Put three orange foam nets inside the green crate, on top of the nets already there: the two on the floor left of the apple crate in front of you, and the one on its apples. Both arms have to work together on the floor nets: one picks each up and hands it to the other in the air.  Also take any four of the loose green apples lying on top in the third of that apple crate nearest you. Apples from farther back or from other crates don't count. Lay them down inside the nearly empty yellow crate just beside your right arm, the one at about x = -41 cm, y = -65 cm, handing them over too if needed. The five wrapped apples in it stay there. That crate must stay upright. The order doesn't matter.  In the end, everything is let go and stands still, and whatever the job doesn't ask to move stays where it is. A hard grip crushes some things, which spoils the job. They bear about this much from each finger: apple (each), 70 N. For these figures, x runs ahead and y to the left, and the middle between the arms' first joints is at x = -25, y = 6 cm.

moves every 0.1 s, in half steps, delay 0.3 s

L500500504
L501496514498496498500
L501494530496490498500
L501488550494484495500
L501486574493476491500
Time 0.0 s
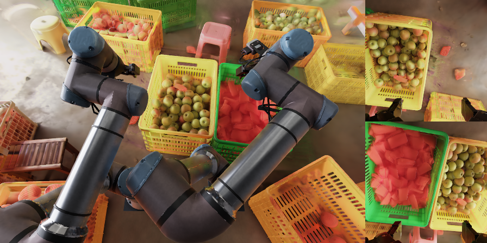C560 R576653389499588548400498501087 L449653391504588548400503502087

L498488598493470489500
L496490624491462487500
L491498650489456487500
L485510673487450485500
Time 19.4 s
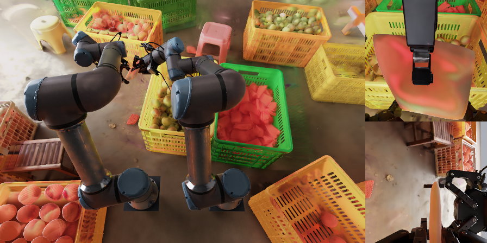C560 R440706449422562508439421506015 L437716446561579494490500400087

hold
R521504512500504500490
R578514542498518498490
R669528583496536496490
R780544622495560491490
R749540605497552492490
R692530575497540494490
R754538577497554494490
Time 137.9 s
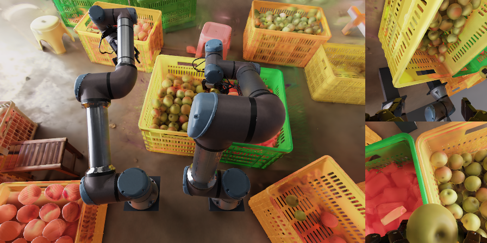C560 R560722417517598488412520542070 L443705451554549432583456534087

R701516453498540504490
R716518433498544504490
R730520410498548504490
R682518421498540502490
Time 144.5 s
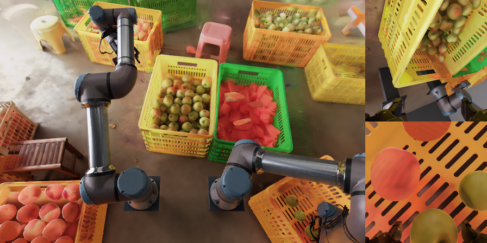C560 R686818252481598491533515593086 L443705451554549432583456534087

R508460505
R508466505500500500495
R506472505500500500495
R504480502500500500495
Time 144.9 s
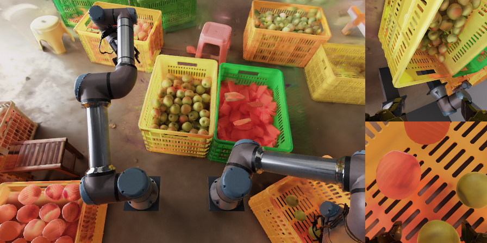C560 R687813252481598491533515593086 L443705451554549432583456534087

R504486502
R502490502
R502492502
R502494502
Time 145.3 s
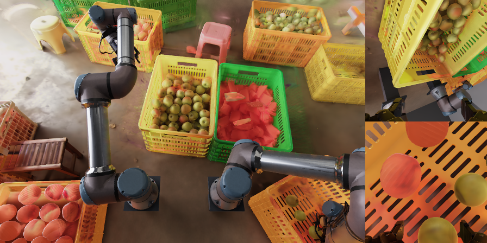C560 R688810253481598491533515593081 L443705451554549432583456534087

R502496502
R502496502
hold
hold
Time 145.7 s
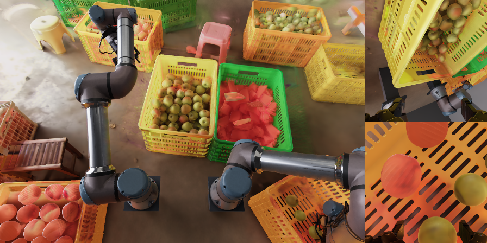C560 R688809253481598491533515593081 L443705451554549432583456534087

hold
hold
hold
R500488500
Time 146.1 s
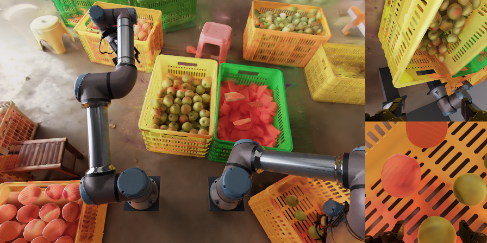C560 R688809253481598491533515593081 L443705451554549432583456534087

R504454502
R505404507
R503344514
R494290525
R480248538
R479296532
R464284543500502500500
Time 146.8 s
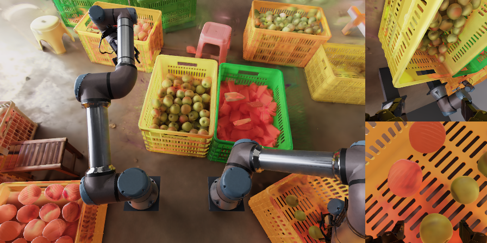C560 R689796254481598491533515593081 L443705451554549432583456534087

R447280551
R430272560
R418280562
R418308560
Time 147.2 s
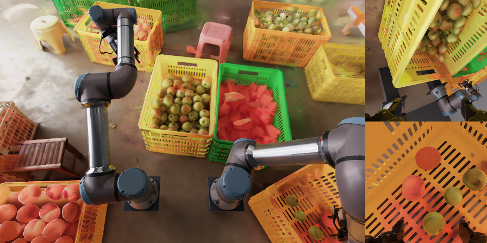C560 R686768259481598491533515593081 L443705451554549432583456534087

R431356548500502502500
R453408534
R470448519
R485474511
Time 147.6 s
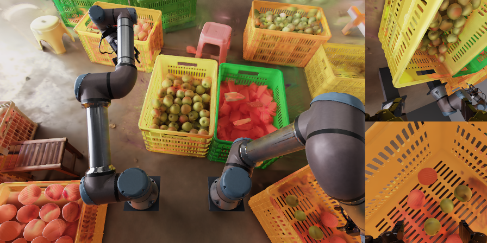C560 R677743266481598491534515593081 L443705451554549432583456534087

R492488503
R496494502
hold
hold
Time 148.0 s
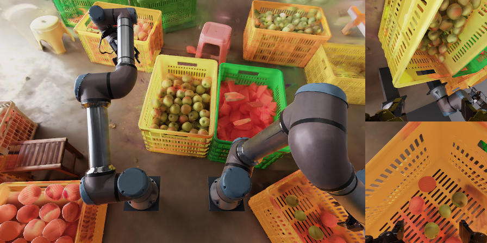C560 R674736268480598491534515593081 L443705451554549432583456534087

hold
R501502506502498500500
R506502523502494500500
R511502553502486500500
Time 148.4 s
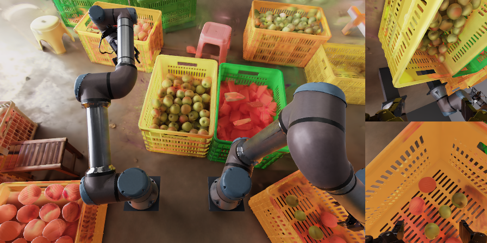C560 R673736268480598491534515593081 L443705451554549432583456534087

R517502590504476500500
R522502629506466501500
R520502669506456503500
R514502706508448503500
R503504741508438503500
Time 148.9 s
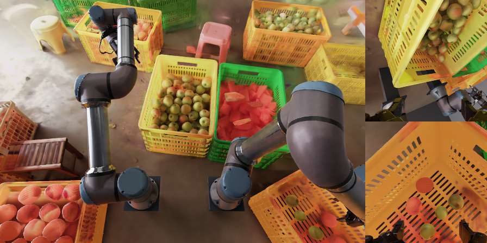C560 R674736276480598491528514595081 L443705451554549432583456534087

R483504774510430505500
R481504717508444505500
R461504735508440505500
R435504753509434507500
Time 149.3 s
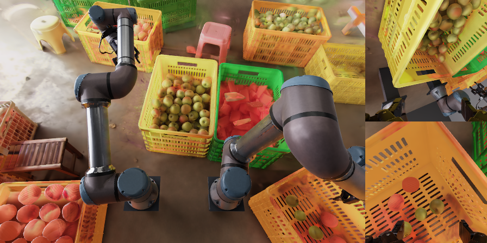C560 R676736301482598490506512599081 L443705451554549432583456534087

R442504703508448505500
R413504731507438507500
R381504750507430509500
R398504701505444507500
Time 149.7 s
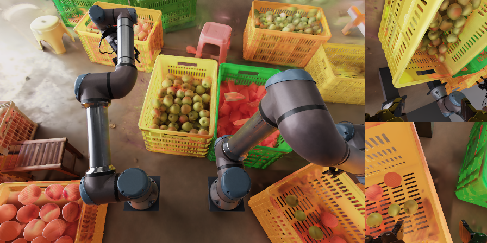C560 R671736330482598488480508598081 L443705451554549432583456534087

R364502724505434509500
R327502732507428509500
R353502685505440509500
R314502697505432509500
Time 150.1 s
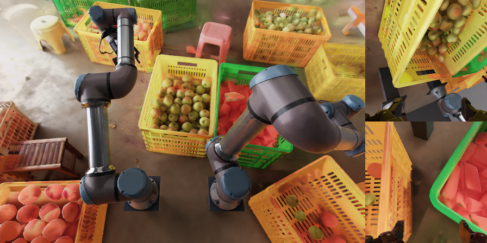C560 R659736357483598486455505589081 L443705451554549432583456534087

R280502696505426511500
R318502653503440508500
R280502653503434510500
R251502645503428510500
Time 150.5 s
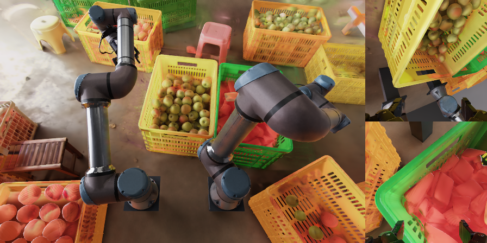C560 R638736381484597484432501574081 L443705451554549432583456534087

R296502611503442508500
R265502604501436510500
R244502588501432510500
R293502564501446508500
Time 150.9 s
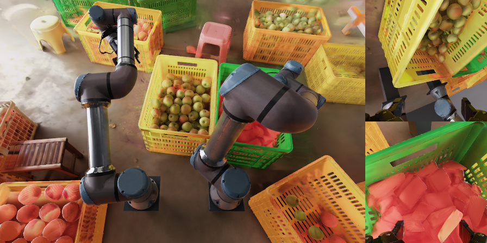C560 R611736400485597481414497552081 L443705451554549432583456534087

R270502552499442510500
R259500537499440510500
R243500523499436510500
R296500514499450508500
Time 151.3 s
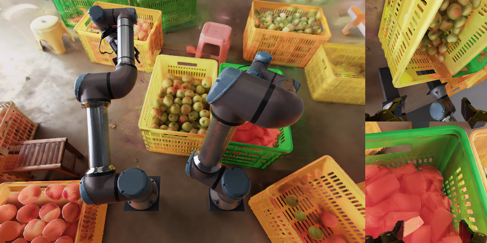C560 R584736410487597477404494529081 L443705451554549432583456534087

R299500501499450508500
R310500490497454508500
R315502482497454508500
R329502477497458506500
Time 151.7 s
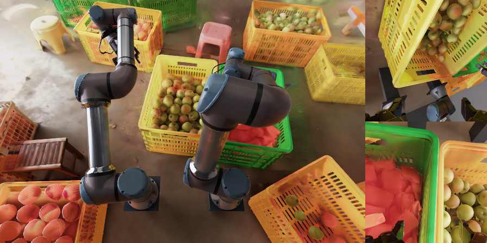C560 R557736413489596474401490505081 L443705451554549432583456534087

R358502476497464506500
R395502480500474504500
R433502485500482502500
R463502492500490502500
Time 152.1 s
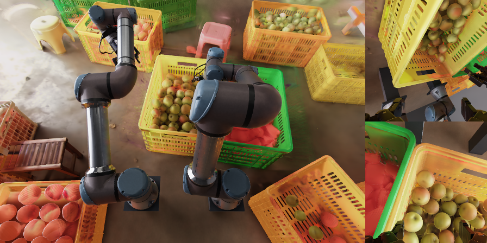C560 R535736410492595471402487487081 L443705451554549432583456534087

R480502496
R490502499
R496502502
hold
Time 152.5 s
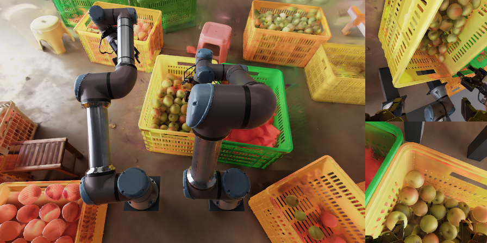C560 R527736409493595471403487480081 L443705451554549432583456534087

R483522506500494500500
R444576515498480502500
R392652520497462506500
R338728508495444508500
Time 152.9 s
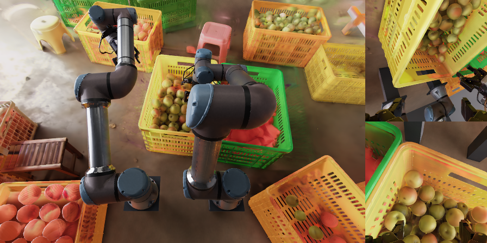C560 R527736409493595470403486480081 L443705451554549432583456534087

R359700502497452506500
R341732481495444508500
R384672477497460506500
R381682462497458506500
